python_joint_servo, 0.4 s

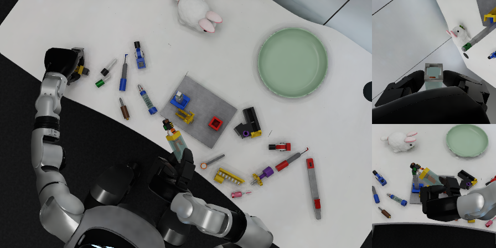R joints -75 -45 32 -38 -71 -72 9, 253 -6 270, 94 26 -23, -34 52 -78, 23, tips -10 59 134, -11 91 131, -47 33 64. L joints -21 43 7 52 52 -9 -8, 312 370 9, 3 -17 -98, 98 20 -1, 19, tips 4 69 123, 7 95 130, 44 39 55. Camera 242 -26 1392, 6 4 -100, 50 -87 0
right.servo_j([-1.307, -0.786, 0.558, -0.660, -1.236, -1.260, 0.156])
right.gripper.move(0.023)
right.move_thumb(-0.010, 0.059, 0.134)
right.move_index(-0.011, 0.091, 0.131)
right.move_middle(-0.047, 0.033, 0.064)
left.servo_j([-0.362, 0.747, 0.129, 0.912, 0.908, -0.165, -0.148])
left.gripper.move(0.019)
left.move_thumb(0.004, 0.069, 0.123)
left.move_index(0.007, 0.095, 0.130)
left.move_middle(0.044, 0.039, 0.055)

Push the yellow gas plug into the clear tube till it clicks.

right.servo_j([-1.103, -0.790, 0.379, -0.611, -1.426, -1.146, -0.210])
right.gripper.move(0.000)
right.move_index(-0.011, 0.091, 0.132)
left.gripper.move(0.000)
